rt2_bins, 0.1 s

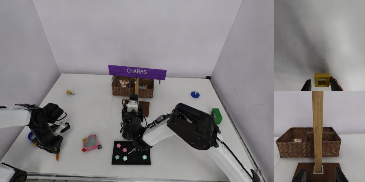R 382 -5 118, 99 -11 0, -11 -99 0, 40. L 172 349 26, -2 1 -100, -35 -94 0, 28. Camera -163 -11 691, 75 0 -67, 2 -100 2

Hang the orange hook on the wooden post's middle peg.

0 128 128 128 128 128 128 146 128 128 128 128 128 128 180
